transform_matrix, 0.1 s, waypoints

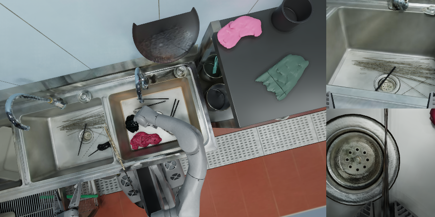R 474 -158 15, 3 2 -100, -63 78 0, 23. L 253 342 327, 80 1 -60, 3 -100 1, 119. Camera 412 -264 1249, 8 -3 -100, -35 -94 0
right matrix: -0.777 -0.629 0.030 0.474 -0.629 0.777 0.023 -0.158 -0.038 -0.001 -0.999 0.015; gripper: 0.023
left matrix: 0.596 0.028 0.802 0.253 0.027 -1.000 0.014 0.342 0.802 0.013 -0.597 0.327; gripper: 0.119

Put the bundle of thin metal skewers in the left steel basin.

right matrix: -0.774 -0.632 0.034 0.472 -0.632 0.775 0.024 -0.157 -0.041 -0.003 -0.999 0.014; gripper: 0.025
